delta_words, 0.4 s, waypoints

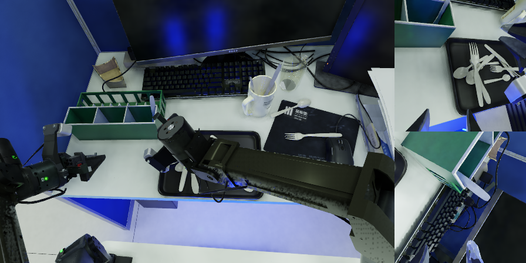R -112 560 341, -39 52 76, -54 -80 27, 29. L -280 517 235, 51 63 59, 85 -47 -24, 31. Camera 723, -8 87 49, 100 9 0

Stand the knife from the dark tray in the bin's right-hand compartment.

R right 25 down 11 near 29 tipnear 14 cw 17 tipleft 17 close 1 L right 0 tipaway 0 close 1
